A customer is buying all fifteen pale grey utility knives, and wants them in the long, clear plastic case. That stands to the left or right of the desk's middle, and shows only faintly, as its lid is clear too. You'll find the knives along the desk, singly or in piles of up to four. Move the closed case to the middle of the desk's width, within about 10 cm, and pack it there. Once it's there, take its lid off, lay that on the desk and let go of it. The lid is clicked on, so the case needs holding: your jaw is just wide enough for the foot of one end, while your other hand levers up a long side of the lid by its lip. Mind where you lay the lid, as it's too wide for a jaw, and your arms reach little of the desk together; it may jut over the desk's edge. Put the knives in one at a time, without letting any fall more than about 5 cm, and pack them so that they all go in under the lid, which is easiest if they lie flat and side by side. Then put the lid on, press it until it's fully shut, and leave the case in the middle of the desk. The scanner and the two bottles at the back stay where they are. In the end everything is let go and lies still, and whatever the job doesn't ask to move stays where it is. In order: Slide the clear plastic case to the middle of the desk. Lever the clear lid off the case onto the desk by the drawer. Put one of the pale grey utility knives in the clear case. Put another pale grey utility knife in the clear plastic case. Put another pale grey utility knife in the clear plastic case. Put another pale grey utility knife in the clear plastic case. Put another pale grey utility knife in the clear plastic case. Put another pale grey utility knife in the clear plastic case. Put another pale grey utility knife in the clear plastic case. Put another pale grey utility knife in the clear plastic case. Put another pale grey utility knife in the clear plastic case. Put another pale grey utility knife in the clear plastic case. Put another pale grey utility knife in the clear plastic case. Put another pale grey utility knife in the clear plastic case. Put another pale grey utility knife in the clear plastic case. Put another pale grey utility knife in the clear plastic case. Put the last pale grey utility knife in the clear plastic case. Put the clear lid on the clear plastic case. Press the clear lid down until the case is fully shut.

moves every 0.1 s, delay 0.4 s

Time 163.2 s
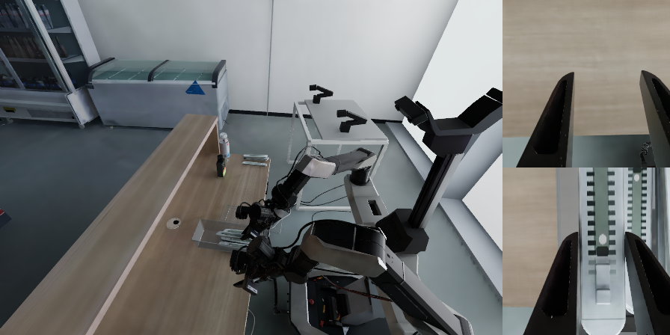C539 R494695378435576500516514598022 L491685332430571512517500599033

R500497498
R501498498
R501498498
R501499499
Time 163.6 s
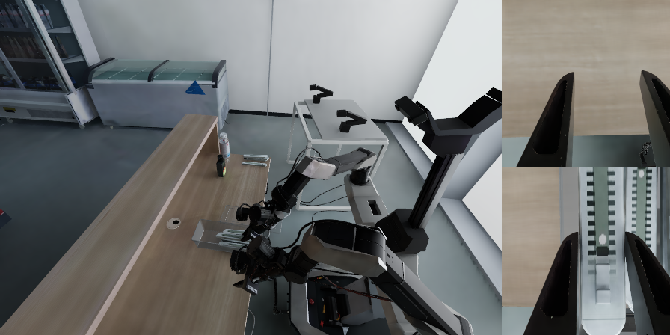C539 R494696377435576499516514598022 L491685332430571512517500599033

R500500500
hold
hold
R500507501
R499514502
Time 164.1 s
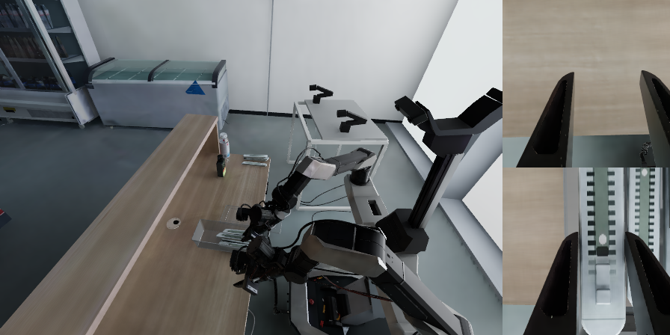C539 R495696376435576499516514598022 L491685332430571512517500599033

R500521502
R501528503
R502527503
R501523503
R500514503500501499514
R499507503500501499505
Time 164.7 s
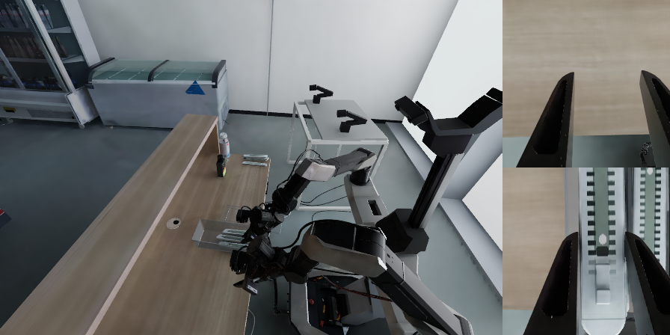C539 R494699376434575499516515598022 L491685332430571512517500599033

R498502503
R498501501
R499501502
R499501502
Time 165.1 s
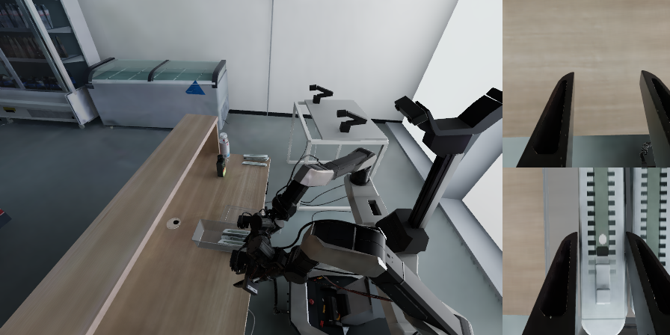C539 R495707376435576500516514598026 L491685332430571512517500599033

R500501502
R499483502
R500464501
R500460513
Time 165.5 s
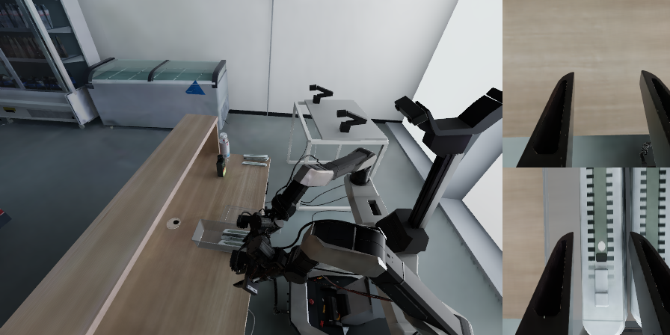C539 R495706376435576500516514598027 L491685332430571512517500599033

R499463524
R501478523
R500486529501500501500
R502492532
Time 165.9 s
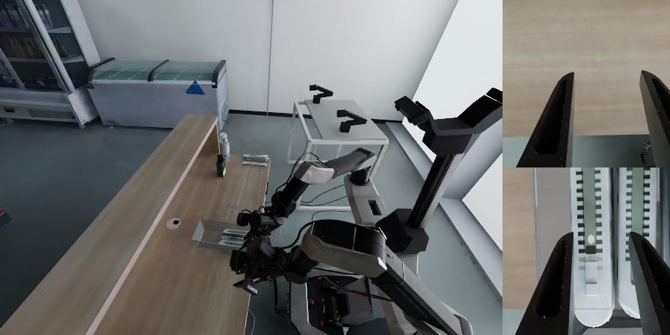C539 R496702378437577501517513598027 L491685332430571512517500599033

R506497536502500499500
R503495540
R502493538
R503494539501501501500
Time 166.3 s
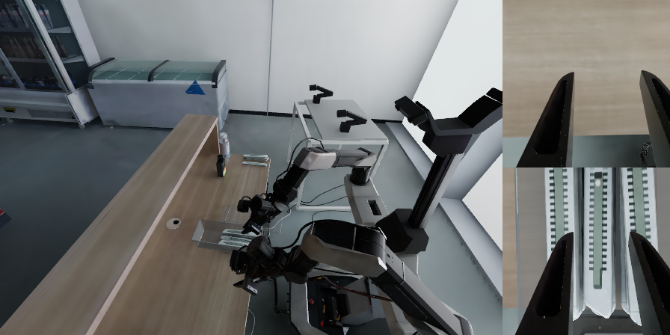C539 R496695386435576499516514598027 L491685332430571512517500599033

R504496541
R504496540502500500500
R504496540
R503495540
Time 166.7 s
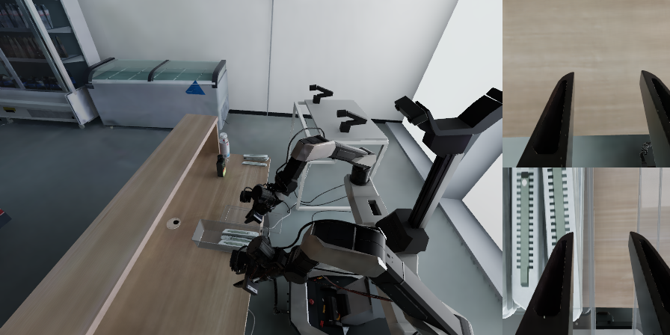C539 R498696401436577501516512598027 L491685332430571512517500599033

R503496541
R504496541501501500500
R504497541
R504496540502501501500
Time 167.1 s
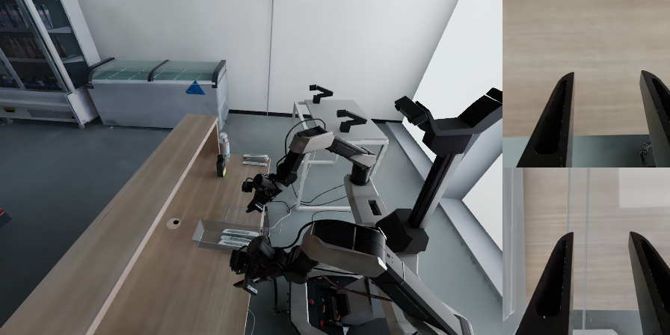C539 R499696413436577502516510598027 L491685332430571512517500599033

R504497540
R505498540501500500504
R504498541
R504497541502501500500
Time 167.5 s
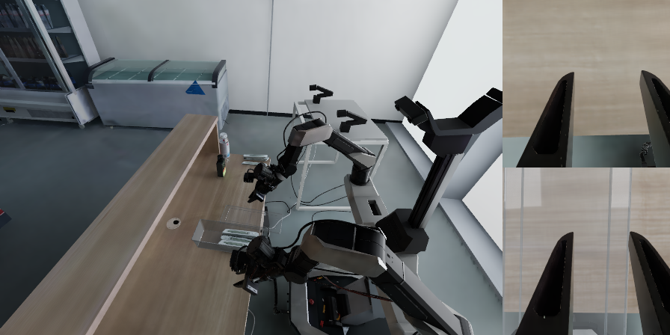C539 R501695428437577502516510598027 L491685332430571512517500599033

R504497541
R504497540
R504498541
R505498542502501500500
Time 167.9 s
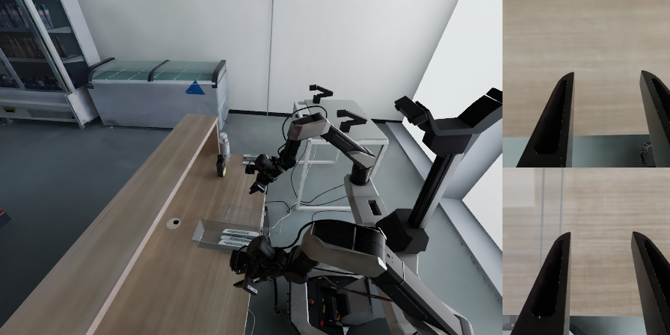C539 R502695444437577503515508598030 L491685332430571512517500599033

R505498541
R505498540
R505498540502501500500
R505498541
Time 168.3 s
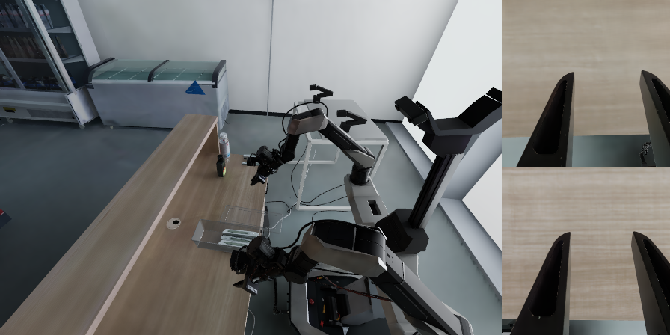C539 R504695457437577504515508599030 L491685332430571512517500599033

R504498540
R504498541
R504499542502501500500
R504500541
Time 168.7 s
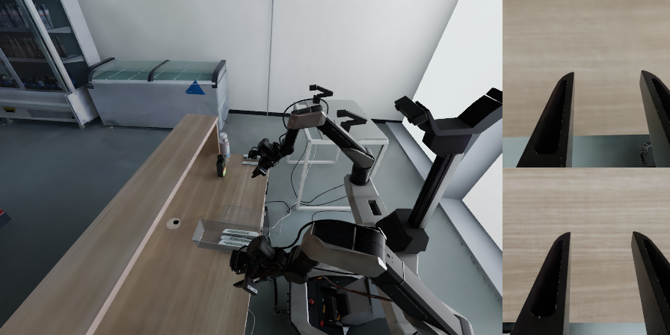C539 R506695473437577506515505599030 L491685332430571512517500599033

R505501540
R505502541502501500500
R505501541
R505503540501501500505
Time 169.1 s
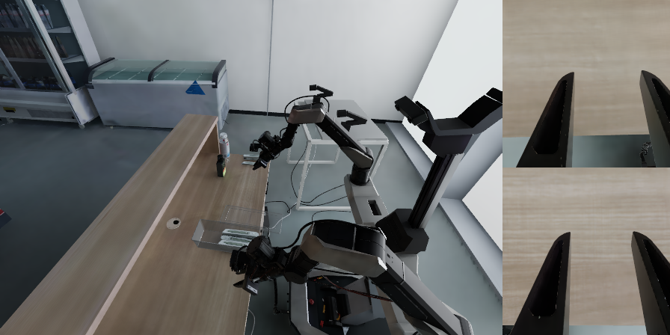C539 R507694488436577507515504599030 L491685332430571512517500599033

R505503540501501500505
R506504537
R504504525
R503508519
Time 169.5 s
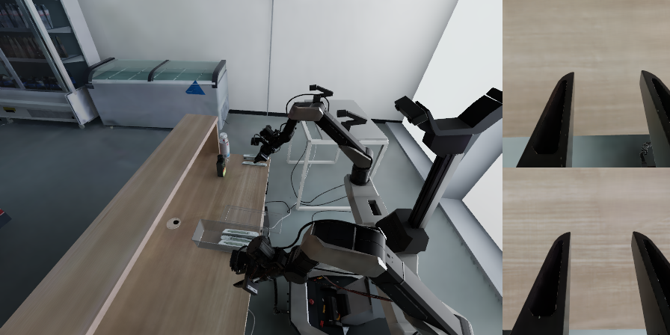C539 R508694502436576508515502599031 L491685332430571512517500599033

R502510516
R503511515
R504510514
R503508511
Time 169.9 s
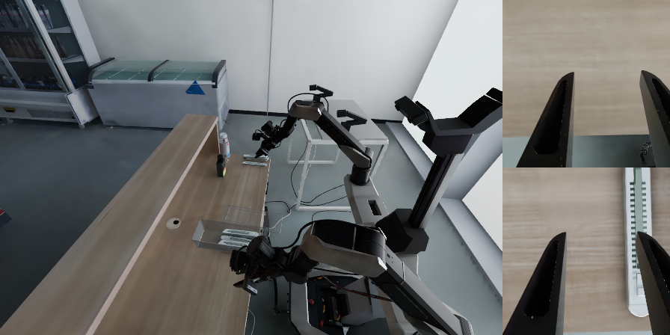C539 R510694515436576510516501599034 L491685332430571512517500599033

R502507508
R501506507
R501505507
R502505507
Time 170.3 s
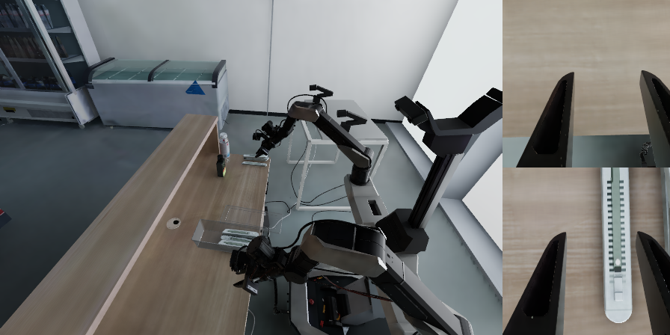C539 R510697519436576509516501599034 L491685332430571512517500599033

R502505507
R501504504
R500502501
hold
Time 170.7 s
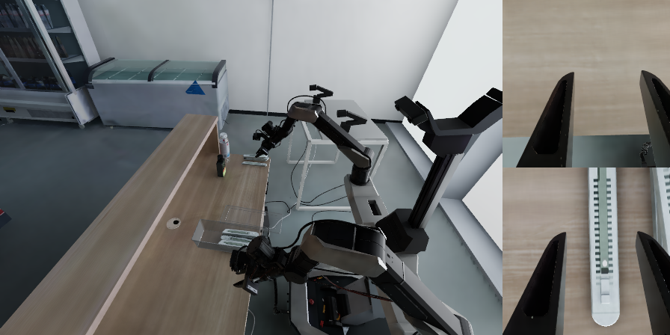C539 R511699522436576509516502599034 L491685332430571512517500599033

hold
hold
R504512499501499499500
R508523498502498499500
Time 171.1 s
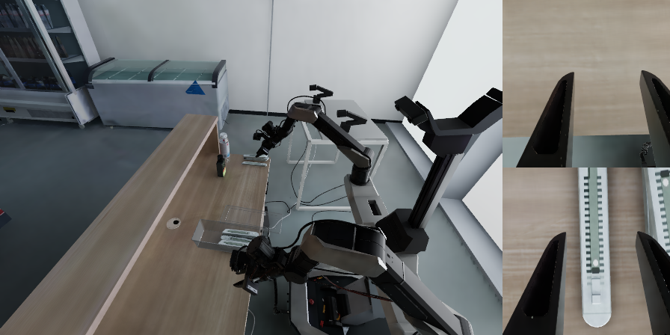C539 R511700524436576510517502599034 L491685332430571512517500599033

R511535497
R513543496
R510538497
R507532498
R503518499500500499466
R502508499500500499466
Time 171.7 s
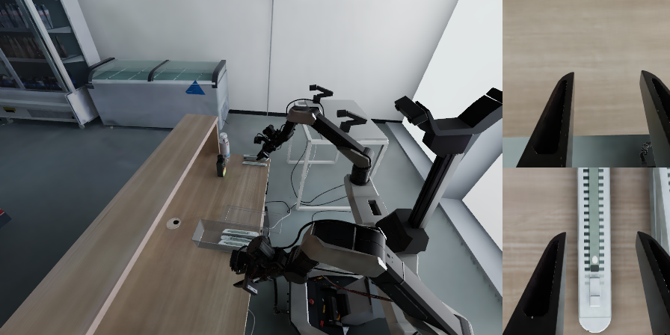C539 R512705524435576510515499599034 L491685332430571512517500599033

R500501500501500500479
R500500500500500500479
R500500500500500500479
R499484496
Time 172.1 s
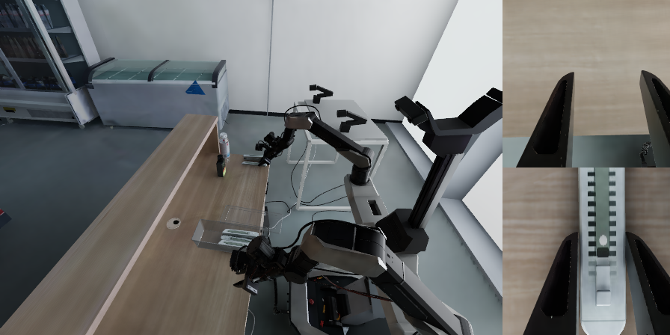C539 R515716523437577509515500599022 L491685332430571512517500599033

R498467493
R495458478
R488454464502499503490
R487459451501498502490
R488463448
R489470453
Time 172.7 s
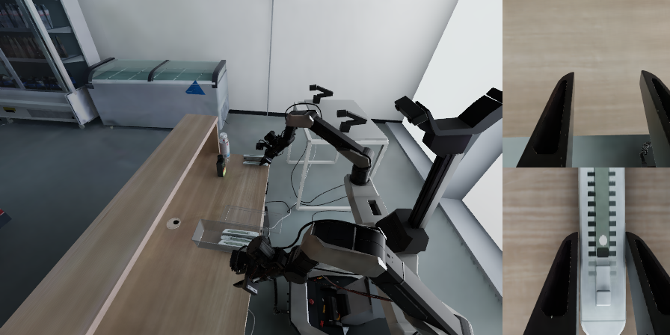C539 R517715521439579508515501599022 L491685332430571512517500599033

R489477457
R492484462
R493490461
R493493459
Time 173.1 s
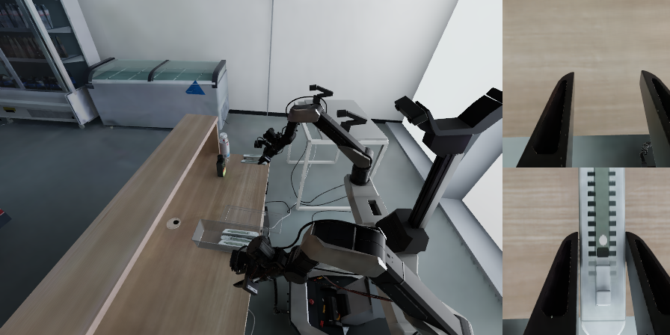C539 R513700505438578510516500599022 L491685332430571512517500599033

R494496459
R494496459
R494496459
R494496460
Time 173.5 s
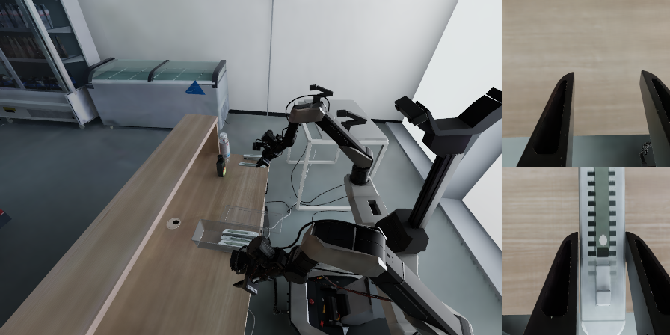C539 R511696492438578511516499599022 L491685332430571512517500599033

R494497459
R494497458
R495497459
R495497459
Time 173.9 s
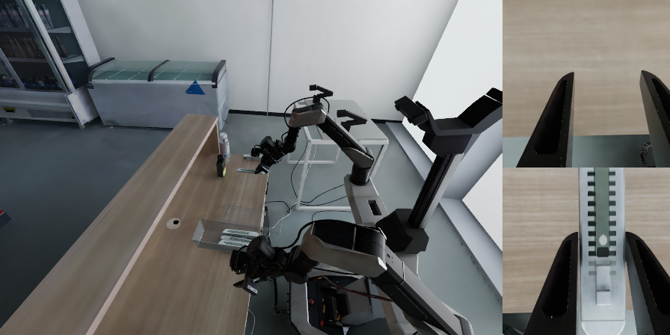C539 R509696477438578510516499599022 L491685332430571512517500599033

R495497459
R494498460
R493498458
R494498458500499500490
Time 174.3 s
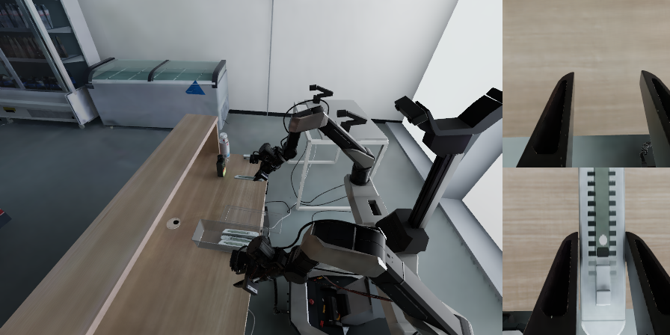C539 R507695465438578510515499599022 L491685332430571512517500599033

R495500459
R495500459
R495500459
R495500459
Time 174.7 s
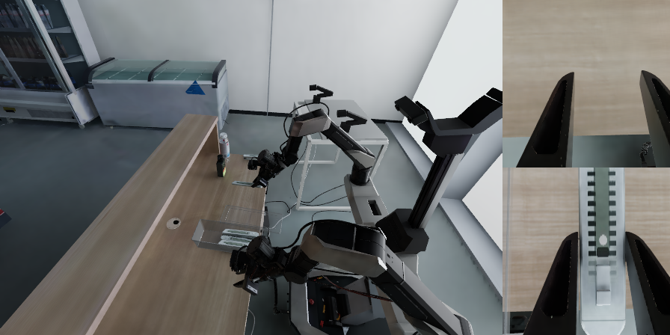C539 R505694450437577511516499599022 L491685332430571512517500599033

R495500458
R495500458
R496500460
R496500459
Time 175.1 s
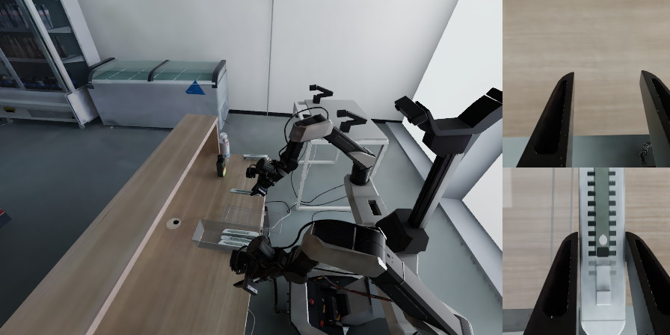C539 R503694436437577511516499599022 L491685332430571512517500599033

R496500459499499499490
R495501460
R495501459
R496501459
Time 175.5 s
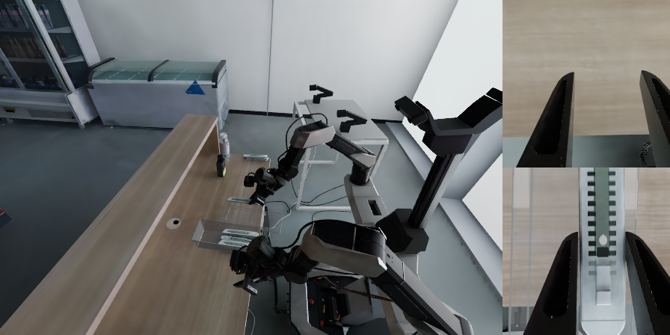C539 R501694422437577511516499599022 L491685332430571512517500599033

R497502459
R497502460
R497503464
R497504469
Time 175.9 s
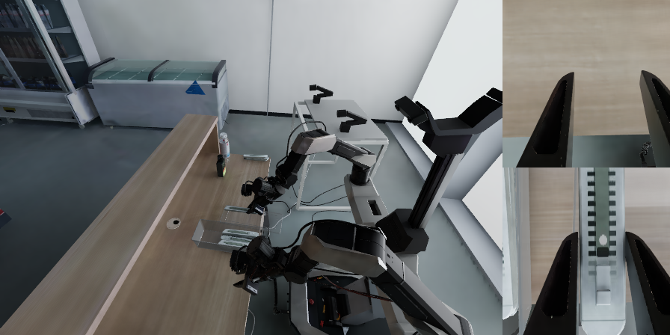C539 R499693408438578510516500599022 L491685332430571512517500599033

R498504476
R499506481
R500508485
R500508487
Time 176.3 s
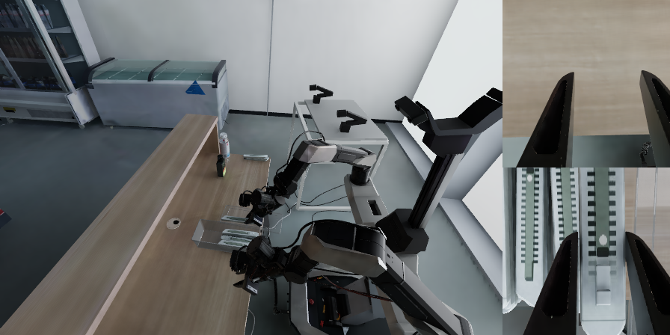C539 R498693395438578510515500599022 L491685332430571512517500599033

R500507489
R500505491
R500505491
R500505491
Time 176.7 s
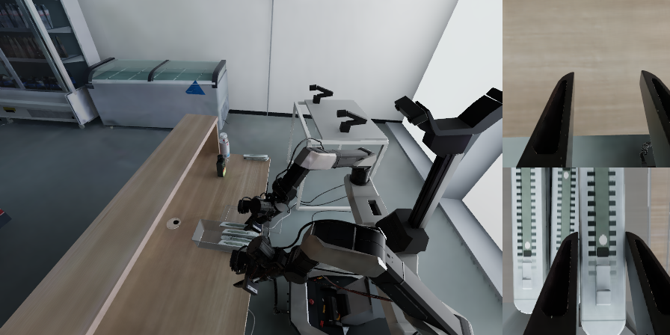C539 R497694389438578509515500599022 L491685332430571512517500599033

R500505490
R501503493
R501502496
R501500498
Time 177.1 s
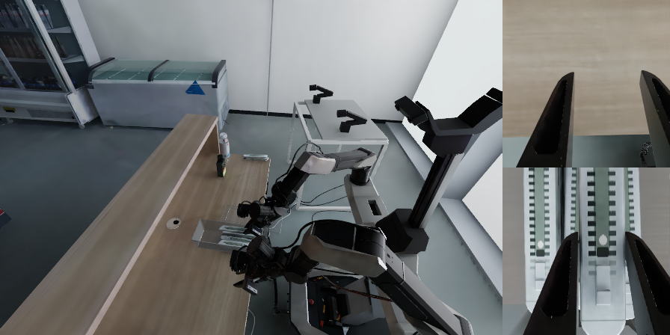C539 R496697386438578509515500599022 L491685332430571512517500599033

R501499498
R500498498
R501499499
R501499498
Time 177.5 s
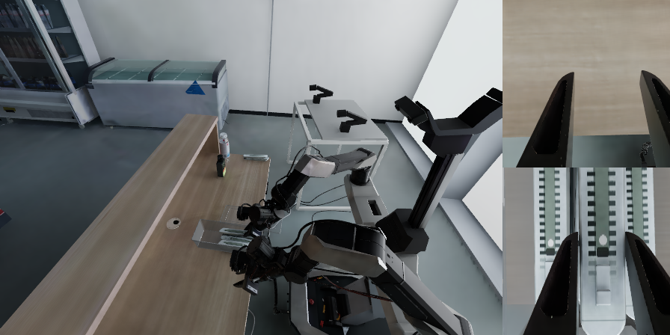C539 R496698384438578509514500599022 L491685332430571512517500599033

R499508499500501500490
R497516499500502500490
R498522500
R501526501
R501518502500501499514
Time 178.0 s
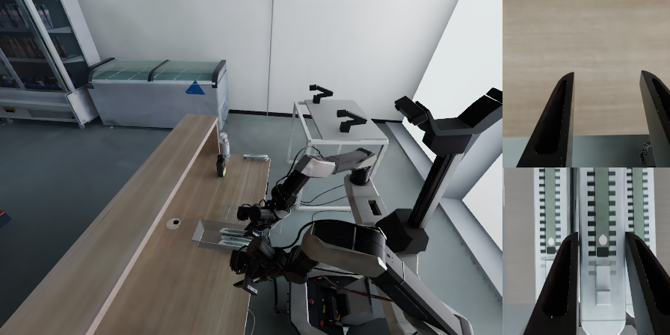C539 R497698384438578510515500599022 L491685332430571512517500599033

R499507502500501500505
R498501501
hold
hold
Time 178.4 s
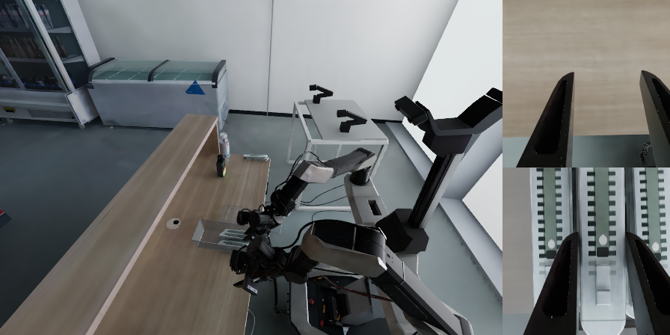C539 R497705383439578511516499599022 L491685332430571512517500599033

R500502502
R500502501
R501483501
R500464501
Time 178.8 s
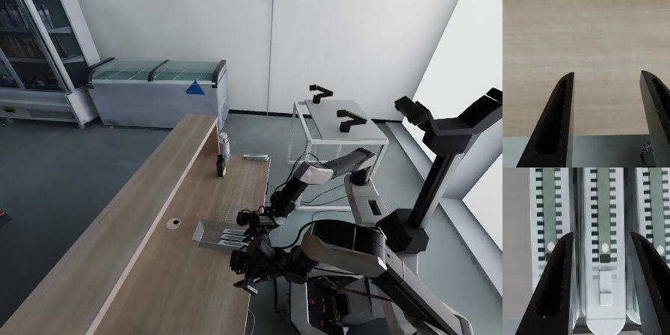C539 R496705383438578511517500599027 L491685332430571512517500599033

R500462513
R498464524498499503500
R502479536
R502487544
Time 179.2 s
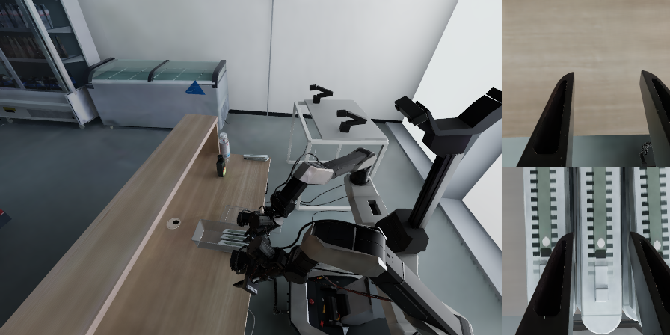C539 R497704384440579512517498599027 L491685332430571512517500599033

R502491537
R503493536500500500500
R503493536
R503494540
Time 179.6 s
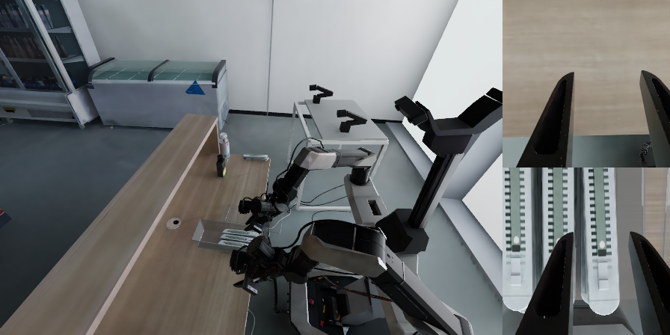C539 R498696392438578510515499599027 L491685332430571512517500599033

R503495542499500501500
R503494541
R505495541
R504495541500500501500
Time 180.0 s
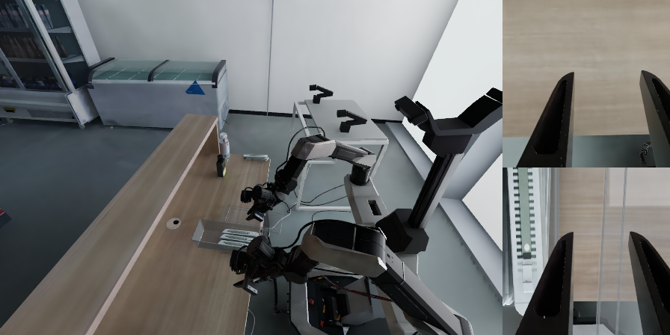C539 R499695405439578509514499599027 L491685332430571512517500599033

R504495541
R504496541
R504496541
R504496541500500501500
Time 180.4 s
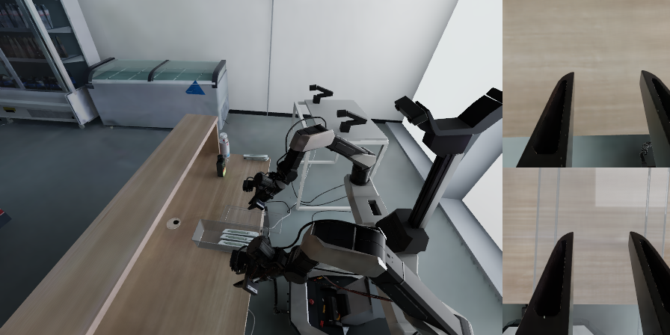C539 R501695418438578508513500599027 L491685332430571512517500599033

R504496541
R505496542500500500500
R505496542
R504496541
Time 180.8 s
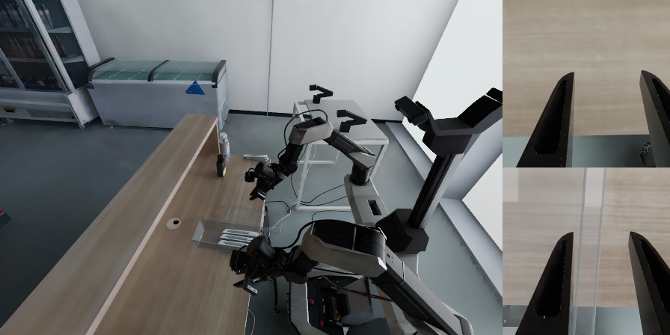C539 R503695433438578507511500599027 L491685332430571512517500599033

R504497541500501501504
R505497541
R505498541501500501500
R505497542
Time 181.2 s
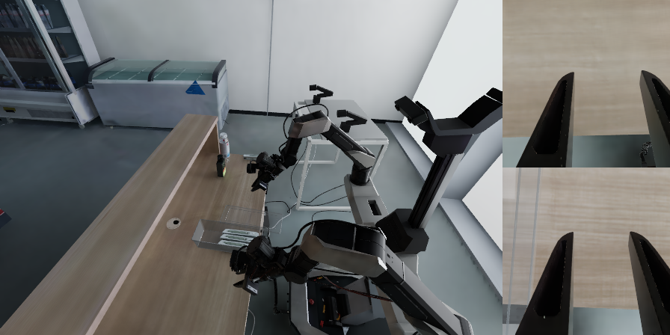C539 R504695448438578506510500600027 L491685332430571512517500599033

R505497542
R506497541
R506497541500500500500
R505498541
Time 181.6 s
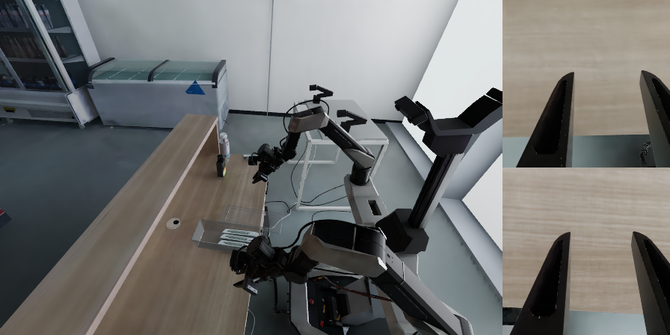C539 R506695462437578505508500600030 L491685332430571512517500599033

R505498542
R504498542
R505498542500500501500
R505499541
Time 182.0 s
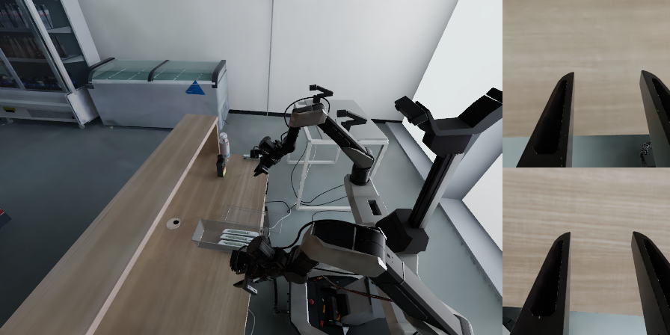C539 R508694476437578504507500600030 L491685332430571512517500599033

R506501542
R506501541
R506501541500500500500
R506500541
